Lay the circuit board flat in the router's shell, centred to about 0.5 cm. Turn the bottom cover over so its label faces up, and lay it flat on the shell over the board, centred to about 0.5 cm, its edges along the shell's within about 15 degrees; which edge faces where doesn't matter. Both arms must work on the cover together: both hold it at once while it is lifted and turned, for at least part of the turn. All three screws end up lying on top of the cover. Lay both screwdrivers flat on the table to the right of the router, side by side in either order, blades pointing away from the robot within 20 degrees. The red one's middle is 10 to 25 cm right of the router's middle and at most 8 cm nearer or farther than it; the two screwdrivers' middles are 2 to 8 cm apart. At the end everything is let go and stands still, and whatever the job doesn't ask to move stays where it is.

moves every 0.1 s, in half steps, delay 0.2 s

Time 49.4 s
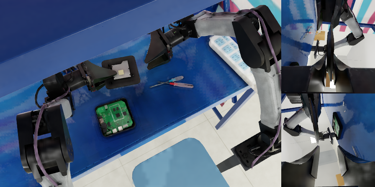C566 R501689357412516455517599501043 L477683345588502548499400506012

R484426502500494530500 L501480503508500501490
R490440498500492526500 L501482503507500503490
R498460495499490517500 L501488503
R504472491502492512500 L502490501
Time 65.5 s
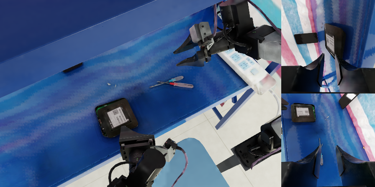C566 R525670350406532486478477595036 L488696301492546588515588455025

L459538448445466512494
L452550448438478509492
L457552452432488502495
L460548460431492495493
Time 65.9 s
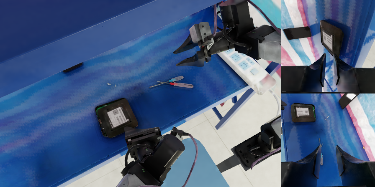C566 R525670350406532486478477595036 L489695300481561577522579443016

L472546463430496491500
L480546459428498490495
L484546455429500488500
L482546456433502490500
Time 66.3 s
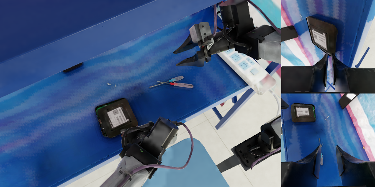C566 R525670350406532486478477595036 L486699301483579559529561426007

L482542456440504493500
L482538456446504495500
L485532457452504495496
L484528461456504497500
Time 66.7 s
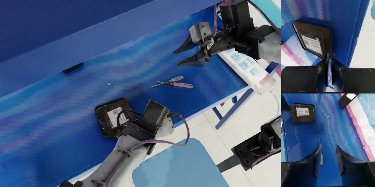C566 R525670350406532486478477595036 L485703302489591541533542415004

L483526463458504496500
L484520461466502499500
L485518457470502500500
L484520455471502503500
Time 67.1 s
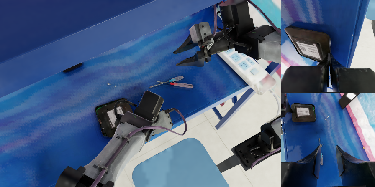C566 R525670350406532486478477595036 L485705304493595532533532411000

L483518456472502504500
L483518456475500503500
L483518456477500503500
L483518456477500503500
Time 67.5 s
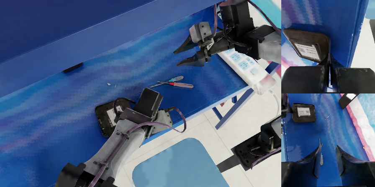C566 R525670350406532486478477595036 L485706304494595529532530410000

L483516456477500503500
L483514458479498504500
L484512465483498504500
L489504474490500504500
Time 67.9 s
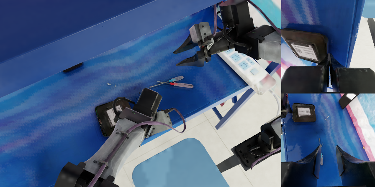C566 R525670350406532486478477595036 L484707301494597524533525409000

L493500484495500502500
L496500490
L496500494
L497498497
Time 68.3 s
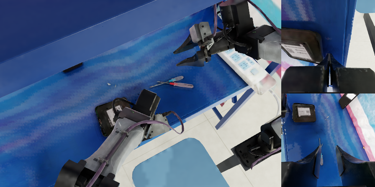C566 R525670350406532486478477595036 L483708299493598520532521408000

hold
hold
hold
L501496503
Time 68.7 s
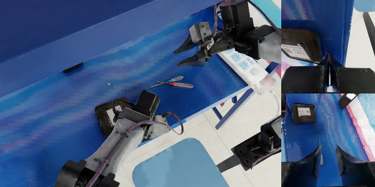C566 R525670350406532486478477595036 L483708298493598519532520408000

L501494503
L501494503
L501494503
L501494503
L502494505
L500496504
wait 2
